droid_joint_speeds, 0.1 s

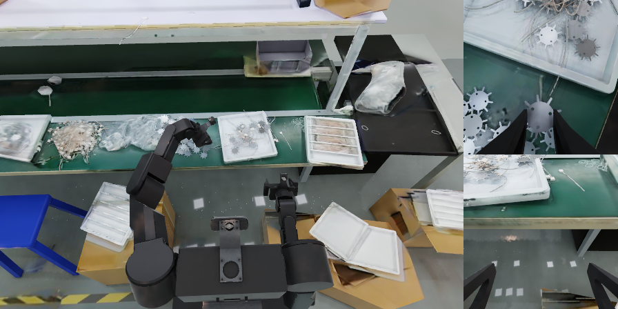R joints 3 6 -1 -113 -6 -1 44, 436 -228 7, 92 1 -40, 1 -100 -1, 99. L joints 66 -16 -48 45 55 -46 -65, 627 81 68, 23 -49 -84, -90 -43 1, 26. Camera -147 1 1083, 56 -2 -83, -4 -100 0

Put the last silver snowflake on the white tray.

[0.00, 0.00, 0.00, 0.00, 0.00, 0.00, 0.00, 0.01, 0.01, 0.00, -0.01, -0.01, -0.01, -0.01, 0.02, 0.80]
